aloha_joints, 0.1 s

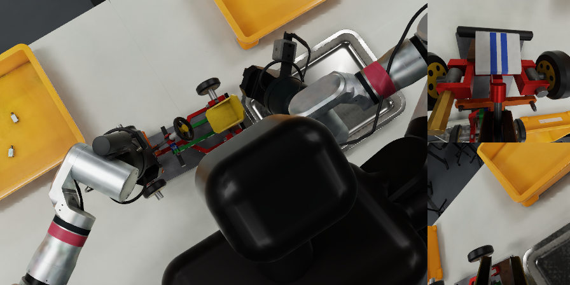R joints -59 -72 83 -133 6 70 60, 345 -198 165, 71 6 -70, -45 -72 -52, 20. L joints -46 47 -40 -111 54 74 -56, 324 85 129, 11 -35 -93, 99 0 12, 8. Camera 89 63 1285, 15 -9 -98, -53 -85 0
[-0.810, 0.821, -0.690, -1.936, 0.938, 1.297, -0.973, 0.16, -1.035, -1.253, 1.454, -2.322, 0.112, 1.227, 1.049, 0.41]

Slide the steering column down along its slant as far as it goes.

[-0.805, 0.829, -0.688, -1.934, 0.941, 1.287, -0.963, 0.00, -1.035, -1.253, 1.454, -2.322, 0.112, 1.227, 1.049, 0.39]
